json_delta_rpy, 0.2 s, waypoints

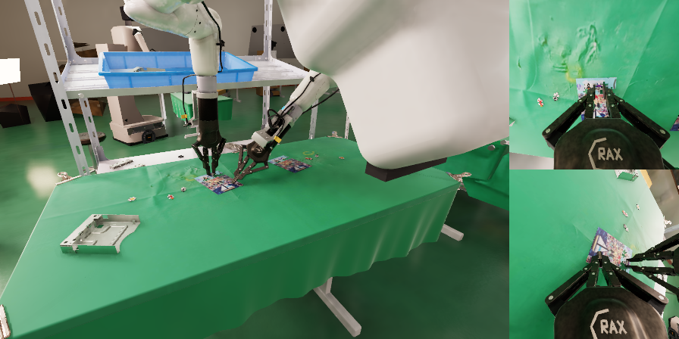R 340 90 15, 3 71 -71, 72 48 50, 0. L 436 134 19, 3 1 -100, 21 -98 0, 17. Camera -345 385 381, 81 -43 -40, -47 -88 0

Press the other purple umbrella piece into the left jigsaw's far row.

{"right": {"position": {"x": -0.1, "y": 0.3, "z": 0.1}}, "left": {"position": {"x": 2.6, "y": -10.2, "z": 0.2}, "rotation": {"roll": -0.2, "pitch": -0.4, "yaw": 0.4}, "grip": 0.10}}
